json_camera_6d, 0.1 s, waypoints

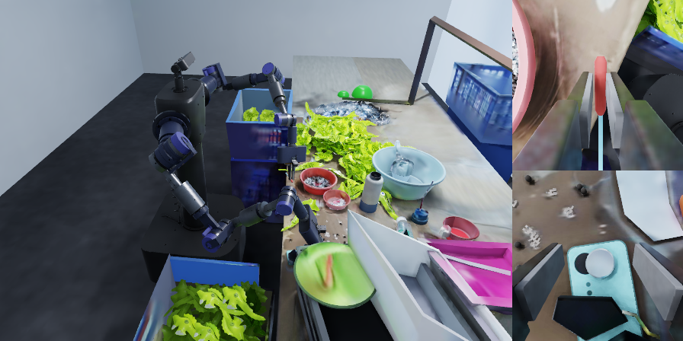R 273 313 1416, 49 74 46, -10 57 -81, 53. L 189 37 1806, 0 97 22, -95 7 -32, 10. Camera 1135, 0 -83 -56
{"right": {"position": [0.273, 0.313, 1.416], "rotation": [0.868, -0.348, -0.354, -0.101, 0.574, -0.813], "gripper": 0.053}, "left": {"position": [0.189, 0.037, 1.806], "rotation": [0.324, 0.211, -0.922, -0.946, 0.074, -0.315], "gripper": 0.010}}

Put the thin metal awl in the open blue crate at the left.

{"right": {"position": [0.273, 0.313, 1.416], "rotation": [0.870, -0.348, -0.349, -0.097, 0.573, -0.814], "gripper": 0.053}, "left": {"position": [0.189, 0.037, 1.806], "rotation": [0.324, 0.222, -0.919, -0.946, 0.069, -0.317], "gripper": 0.000}}
